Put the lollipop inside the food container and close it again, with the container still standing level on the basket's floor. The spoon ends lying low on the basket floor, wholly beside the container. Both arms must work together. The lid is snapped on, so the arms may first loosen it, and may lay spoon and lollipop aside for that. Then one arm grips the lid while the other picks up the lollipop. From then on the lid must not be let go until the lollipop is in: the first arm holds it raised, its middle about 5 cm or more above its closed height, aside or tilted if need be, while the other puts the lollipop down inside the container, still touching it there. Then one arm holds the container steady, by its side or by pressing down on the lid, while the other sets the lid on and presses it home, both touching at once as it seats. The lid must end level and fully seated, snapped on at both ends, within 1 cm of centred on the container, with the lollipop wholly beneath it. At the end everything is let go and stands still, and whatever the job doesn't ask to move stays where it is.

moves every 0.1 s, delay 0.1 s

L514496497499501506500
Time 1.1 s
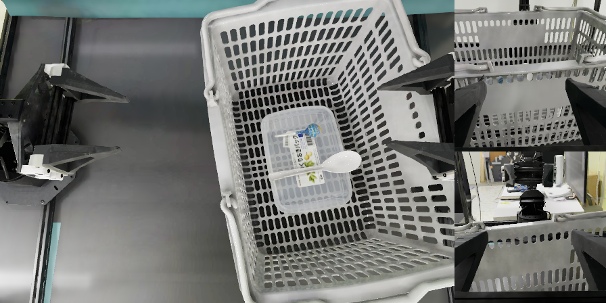C576 R547590283401486503503502600066 L463597283600500497497497400066

L528492494498502513500
L531487493498502513500
L534486493499501513495
L537485493499501514495
L532486494499501512500
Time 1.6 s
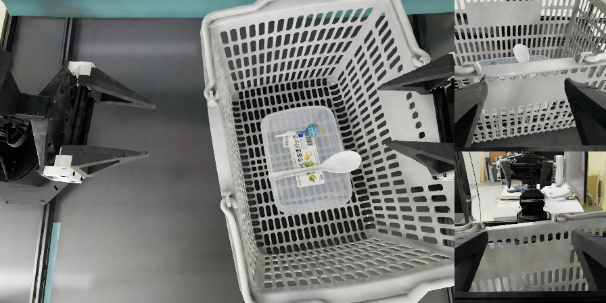C576 R547590283401486503503502600066 L474597281598520494496493400063

L532488493499501513500
L536489492498500516500
L529490493499500512500
L530491493499500512493
L534493492499500515493
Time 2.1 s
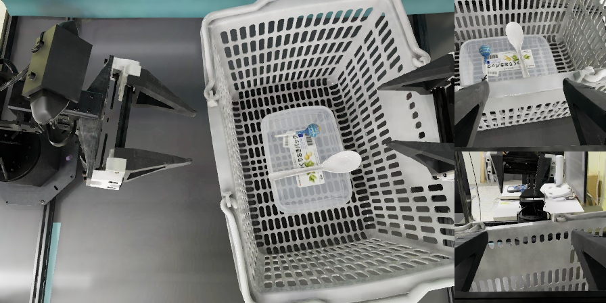C576 R547590283401486503503502600066 L488596278590543493497490400060

L526492494499500511500
L526495493499499512500
L530498493500498515500
L533503491500498518494
L532505492501497519494
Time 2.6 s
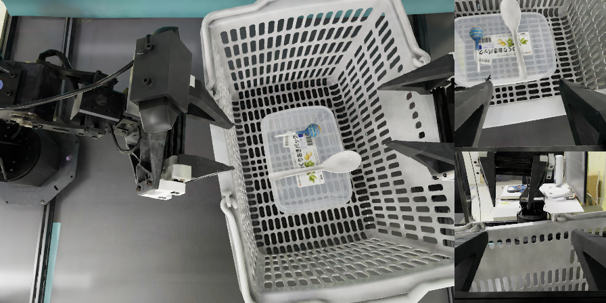C576 R547590283401486503503502600066 L501600275576565494502489401054

L529509492501497519493
L527512492501496519500
L523517492501496519494
L520520492502496518500
L512510495502497511500
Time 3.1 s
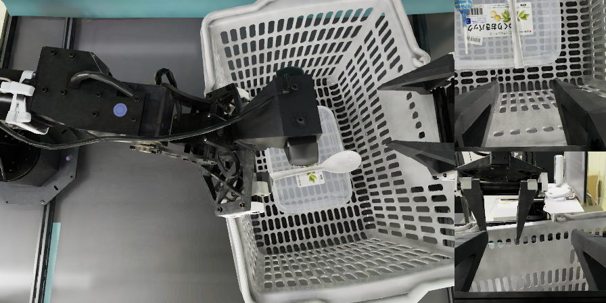C576 R547590283401486503503502600066 L513612271549587499511493401044

L509511496502497508494
L508516497501497508495
L509520497501497508500
L506509498501498505500
L504504499501499501494
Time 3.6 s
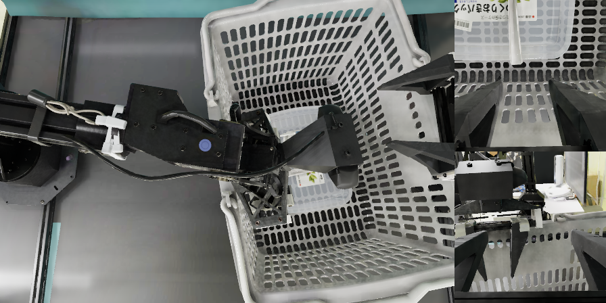C576 R547590283401486503503502600066 L516626269530595503516498401038

L502502499500499499494
L502503499
L500504500500499499500
L499503500
L499500500
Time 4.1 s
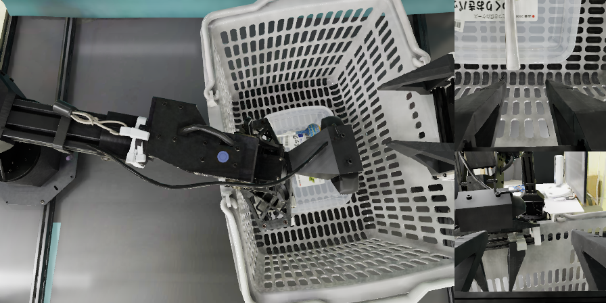C576 R547590283401486503503502600066 L517633269527596504518499402032

L500497500
L500497500500500499500
L500498501
L499498500
L500494500
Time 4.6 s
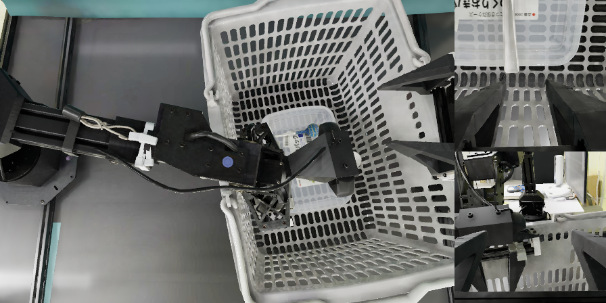C576 R547590283401486503503502600066 L517637269526597505518500402032

L500490500
L500490501
L500490501
L500489501
L500488501
L500489500
L500488500
L500488500
L500488501
L500488500
L500488500
L500488500
L500489501
L501490501
L500492501
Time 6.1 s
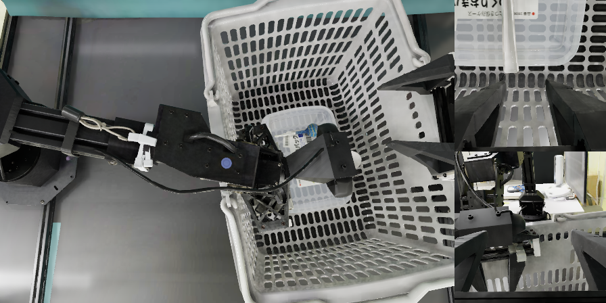C576 R547590283401486503503502600066 L517637268526596505518500402032

L501496501
L500498500
L500497500
L501498501
L501498501
L500498500
L500498500
L500498501
L501497501
L501497501
L500497500
L500497500
L501497501
L505506509500498500500
L508514516500497500500
L508516516500497500500
L507523515501497502500
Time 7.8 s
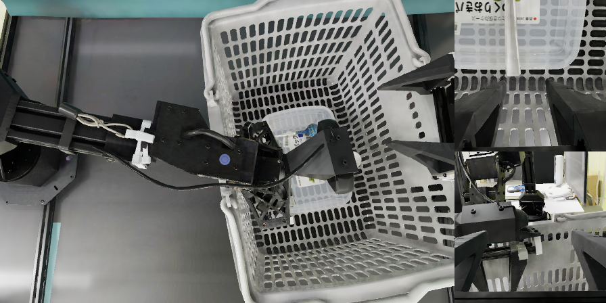C576 R547590283401486503503502600066 L518637270529596505519499402032

L506526509
L505525504
L504522504
L503520504
L503519504
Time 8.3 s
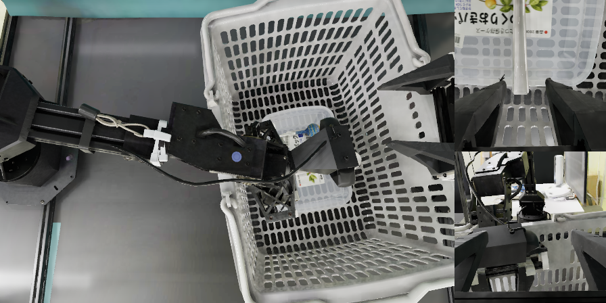C576 R547590283401486503503502600066 L520643272528596505520500402032

L503518506
L502517505
L502518505
L501516506
L501514505
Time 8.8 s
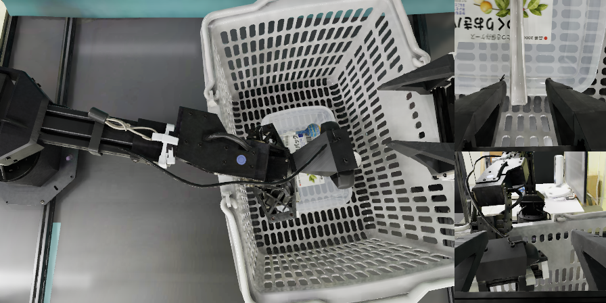C576 R547590283401486503503502600066 L521646272528596505520500402032

L501511506
L500511505500499502468
L500510505500499501468
L500509504500499501482
L499510505500499502487
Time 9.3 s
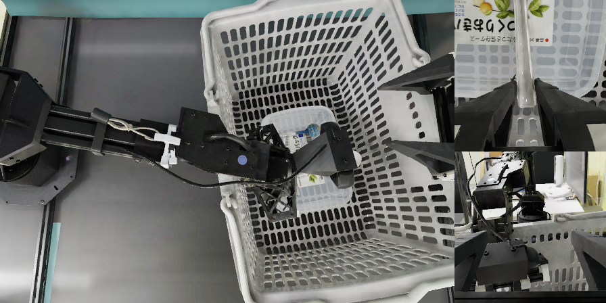C576 R547590283401486503503502600066 L522647272529596505520499402014

L499509504500499502487
L499509504500499502487
L499508504
L499509505
L499509504
L499508505
L499508504
L498509504
L499508505
L499508504
L499508504
L499508504
L499509505
L500507505
L499508504
L499493504
L498478504
L500465505
L503467503
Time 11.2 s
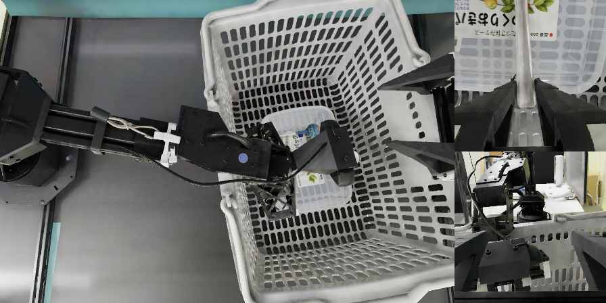C576 R547590283401486503503502600066 L520645273525597506521501402014

L499466513501501502490
L495464524501501505490
L493462531502501507490
L491471538502500508490
L489481540503501510490
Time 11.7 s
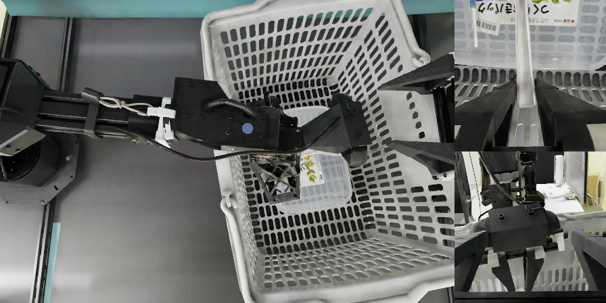C576 R547590283401486503503502600066 L517633280517598508520504402014

L488488541503501512490
L492494530502501509490
L491496529502501509490
L490494532503501511490
L488493539503501513490
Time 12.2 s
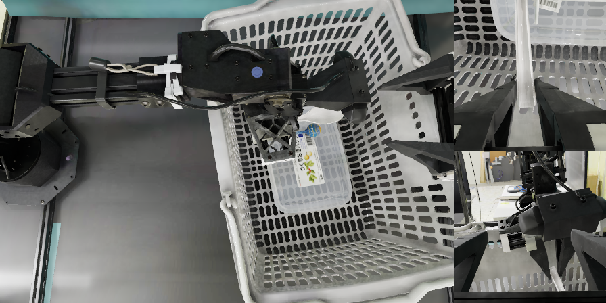C576 R547590283401486503503502600066 L512628294501599511516511402014

L492495531502500509490
L491503531502500509490
L490510533502501511490
L490513531502501511490
L494522523502500507490
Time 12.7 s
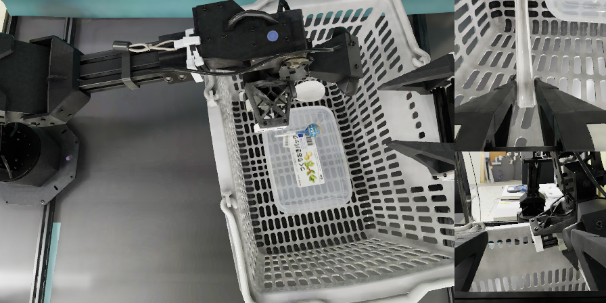C576 R547590283401486503503502600066 L507629307485598515512517402014

L498533513501500505490
L499536505500500504490
R493501494500498494500 L499540503499500504490
R486501488501495488500 L498543503499500504490
R484499486500495487500 L498540504499499504490
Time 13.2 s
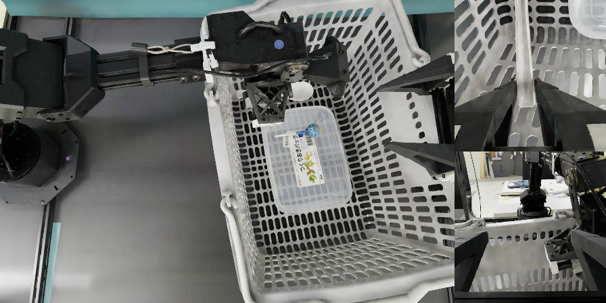C576 R546590282400491501501501600066 L506641312480597516511519402014

R483501485501494485500 L498531503
R482503483501494482500 L498524503
R482506482502494480500 L498521503
R484507482503494479500 L498520503
R486510484503496479500 L498515503
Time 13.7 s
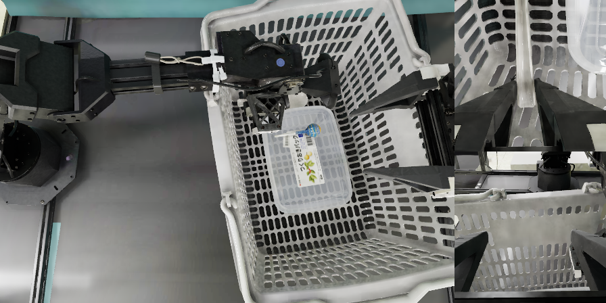C576 R538593275402518492492500600066 L506652312478596516510518402014

R487512485503496478500 L498509503
R489513487505497479500 L498506502500499501514
R491513488505497479500 L498505502500499501511
R494515489505498479500 L498504502500500501508
R495515492505499480500 L498503503
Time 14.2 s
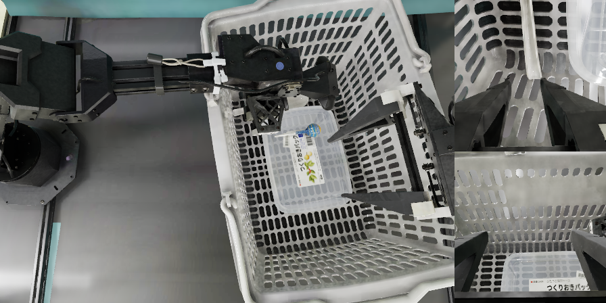C576 R533601268415551489486497599066 L506654313478596516511518402024

R497514493505500481500 L498488501
R498513495505500482500 L498472500500499500500
R499507496504500487500 L500468500
R499507497504501488500 L502459500
R500508497505501487500 L504452500500500496500
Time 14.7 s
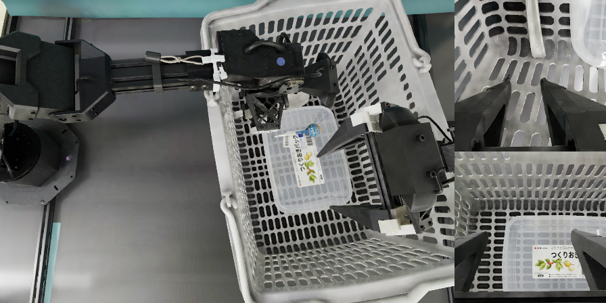C576 R532610265434574494483493598066 L505649312475596515511518402024

R500506497504501489500 L503456499500501496500
R501507498505502488500 L506455497500501492500
R502509500506502485500 L508454493499501490500
R502507499504502489500 L508460493499501491500
R502507500505502488500 L512472489497501486500
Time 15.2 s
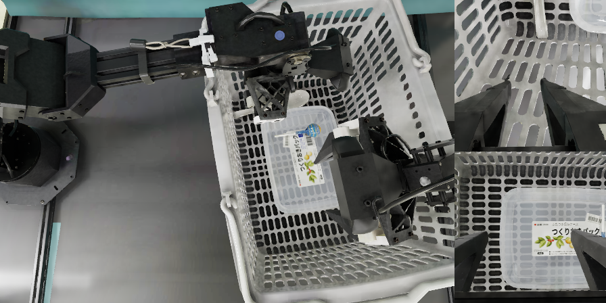C576 R532617264452588502482488598066 L506634312481597515513517402024

R503511499507503485500 L517481485495502482500
R505515500509504483500 L520488482494502478500
R506516500509504483500 L520494480494501478500
R506522500510505483500 L520498479494501478500
R507527500511505483500 L521498479494502478500
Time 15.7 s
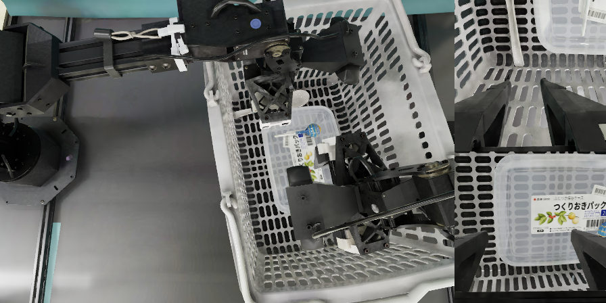C576 R534626264477596515482481597066 L514631306508599508514507401024

R507531499508504487500 L518497482494502481500
R507531498505503493500 L516496484495501484500
R507531498504502496500 L513496486496501486500
R507524500503501497500 L509496489497501489500
R504510501 L511500488496502488500
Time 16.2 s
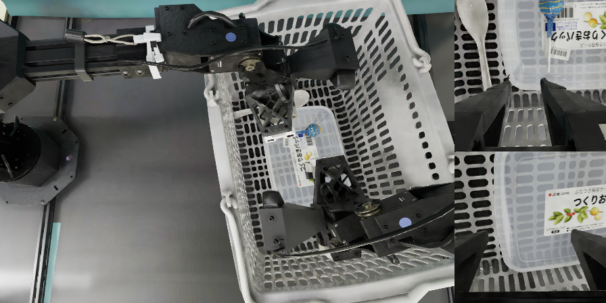C576 R536642263495597526483474595066 L521632300531595501513497401024

R503500502 L514503486496502486500
R502497502 L513504487496502486500
R502496502 L509505491498501491500
R503496502 L505504494499501495500
R502495502 L502504496500501497500
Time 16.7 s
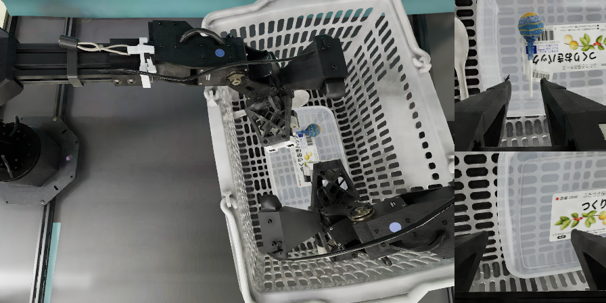C576 R537644262496596526482473595066 L525636296545589496511490401024

R503495502 L501504497
R502495502 L501505498
R502495502 L502504497
R502495502 L502504497
R503495502 L501505497
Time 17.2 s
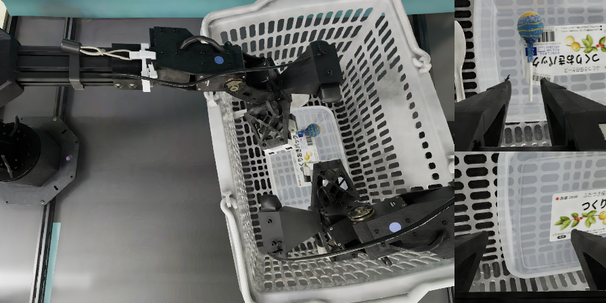C576 R537645262496596526482473595066 L525639296547588496511490401024

R502495502 L501504497
R502495502 L502502497
R503495502 L502501497
R503495502 L501502497
R502495502 L501501497
R503496502 L501502497
R503495502 L501502497
R503495502 L502500497
R502495502 L502501497
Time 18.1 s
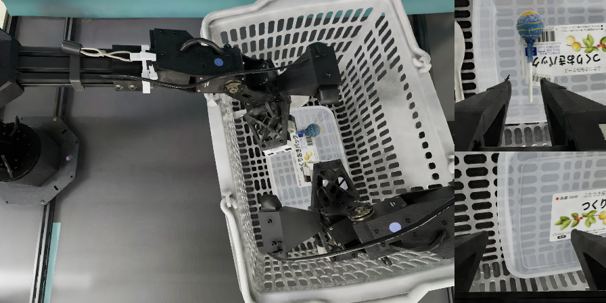C576 R537645262496596526482473595066 L525640296547588496511490401024

R502495502 L501502497
R503495502 L501502498
R503495502 L501501498
R503495502 L502500498
R502495502 L501501498
R502495502 L501501498
R502496502
R502496502 L501501498
R502496502
R502495501
R502495501
R501495501
R501495501
R501495501
R502496502 L506513500495499499500
R505498504 L511524499491499499500
R504508503 L511523500493498499500
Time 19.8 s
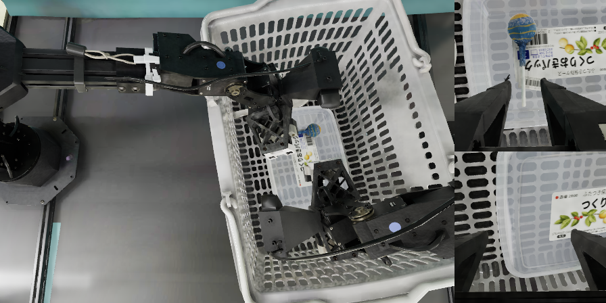C576 R537645263497596527482473595066 L527642294548587493509487401024

R502515502 L509517504497498500500
R501522502 L508511504
R501524502 L509507503
R501516502 L506508502
R501507503 L503507502
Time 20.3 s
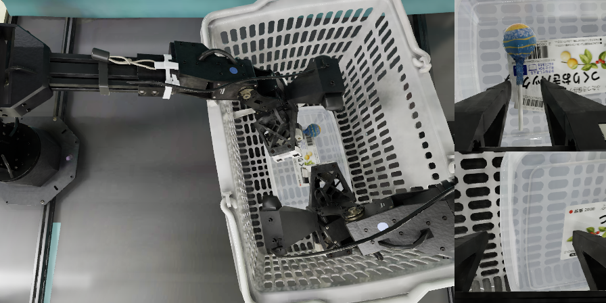C576 R537653263495596527483473595066 L530648293549587490510483402024

R501504504 L501506502
R501504504500500500490 L500506502
R502504504500500500490 L500506502
R502504503499500500494 L499506502
R502505501 L499506502
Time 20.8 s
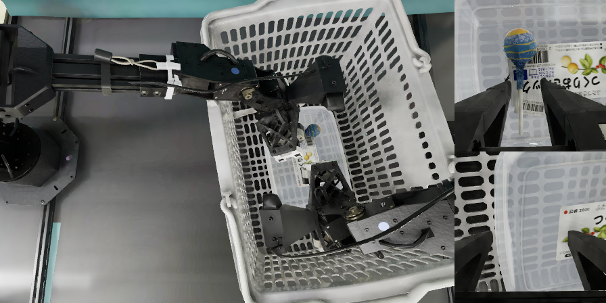C576 R537653264494596528483472594058 L531649293549586490510483402024

R503505501 L499506502
R502504500 L499506502
R503504500499500499472 L499506502
R503505500499500499472 L499506502
R503505501499501499479 L499507502
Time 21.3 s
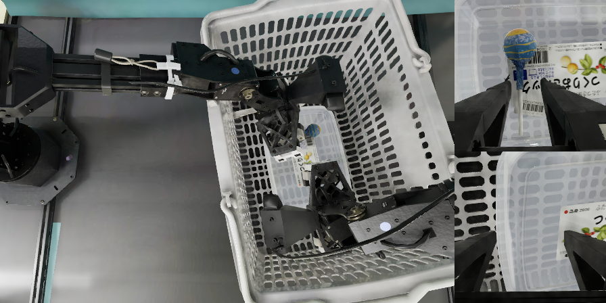C576 R537652263493596527482472594046 L531649293549586490510483402024

R503507506499503498490 L499506502
R503506508499503498494 L498506502
R503506508499503498494 L499506502
R502506507499503498494 L499506501
R503506507499503498479 L499506502
R503506508500503498490 L499506501
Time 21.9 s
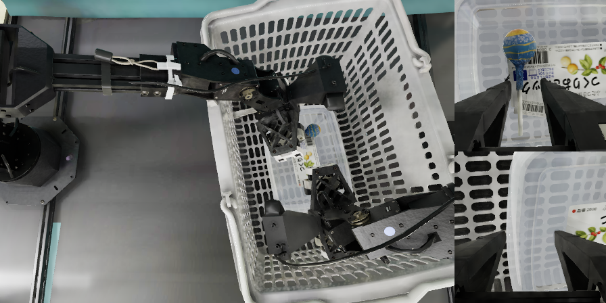C576 R537652262492596527481472594035 L531649294549586490510483402024

R503507508500504498481 L499506501
R503507512500505497490 L499506501
R502506513501505498493 L499505501
R502506513501505498493 L498506502
R502507513501504497493 L499505501
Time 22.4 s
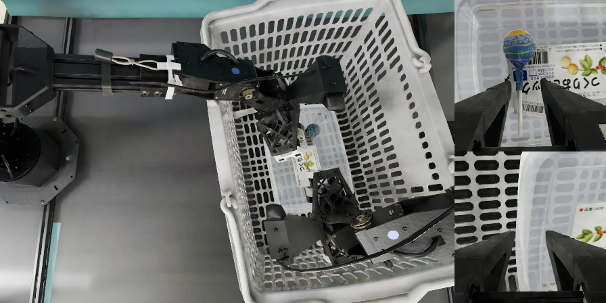C576 R537652260492596526480473594022 L531649294549586490510483402024

R502504512499504497478 L498506502
R503503511498504497490 L498506501
R503503509498504497490 L499506501
R504502507497504497490 L498506502
R504502506497504497490 L499506501
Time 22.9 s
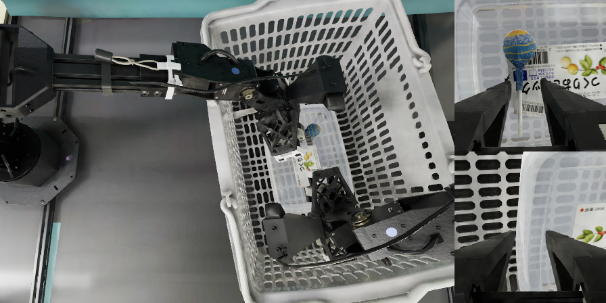C576 R537651260493597524480475595021 L531649294549586490510483402024

R504502504496504497490 L499505501
R504501502496503498490 L498506502
R504501501496503498490 L498506502
R504498501497503498490 L498506502
R504496501498502498490 L499506501
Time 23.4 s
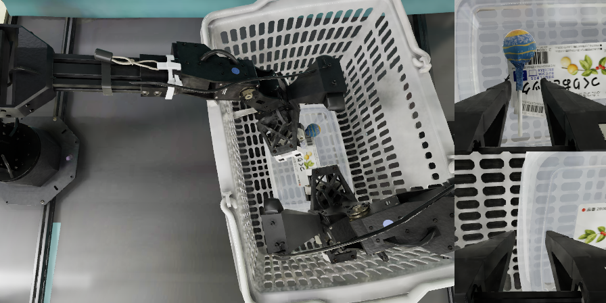C576 R538651260494598520481479596020 L531649294549586490510483402024

R504493501 L498506502
R503491501 L499506501500499502476
R502488501 L498507500500499502476
R500489501 L498506500499500502490
R499490501 L498506499499500501495
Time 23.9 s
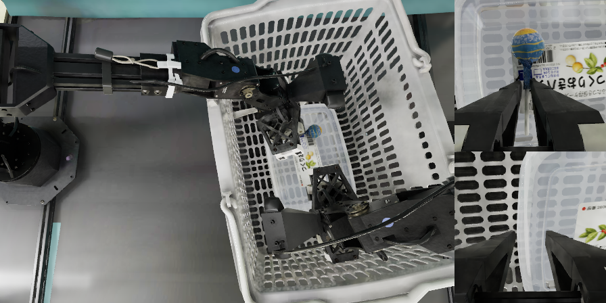C576 R539651260498598519481480596020 L531649294550586490510483402006

R498490501 L498505499499500502495
R498490501 L498506500500500502495
R498492502 L497507500
R498492502 L498506500
R498492502 L497506501
R498492502 L497506500
R498492501 L498506500
R498492501 L497506500
R498492502 L497506500
R498492502 L497505500
R498492501 L498505500
R498492501 L497507500
R498492502 L498505500
R498492501 L498506500
R498492502 L498505500
R498492502 L498505500
R498492502 L498505500
R498492502 L492492501
R498492502 L487478503
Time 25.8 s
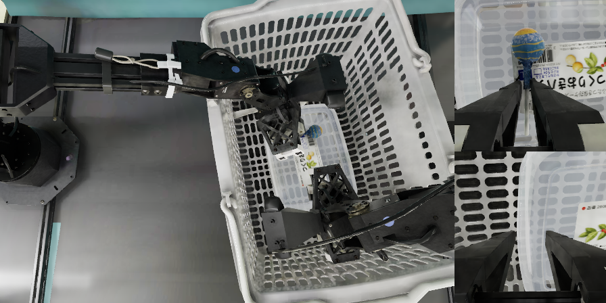C576 R539650260498598519481481596020 L531648294550586490510483402006

R498492502 L483465505
R497493502 L489466505
R498474497496501500490 L500457510504497504495
R500456492492500497490 L508446515507496510495
R503451487486501496490 L516443517510496513495
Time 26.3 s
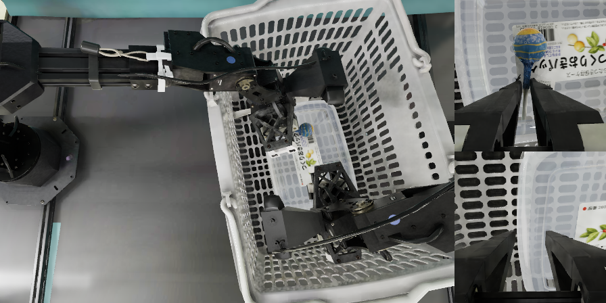C576 R538645260498598517481483597020 L526642295540591492512486402006

R506457485481501496490 L519452517511497515495
R507461483478500496490 L513466513507497509495
R507461483477500497490 L506478509504498502495
R508461483478501497490 L502484508502498498495
R507459484478501498490 L502487505500498497495
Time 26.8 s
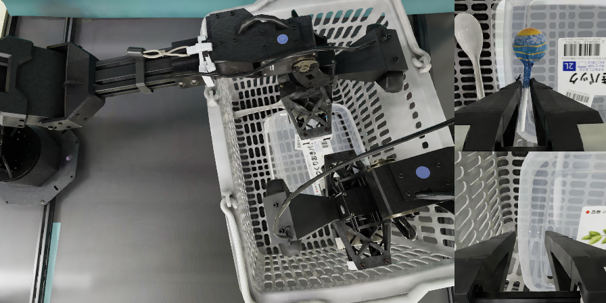C576 R541628254506599490482511598019 L531630299523597502516498401006

R506459485478501498490 L502489503
R506459486477501498490 L502488504500499497495
R506461487479500498490 L500502496500499501495
R506464488481500499490 L498515489500499505495
R504470489485500499490 L497518486500499506495
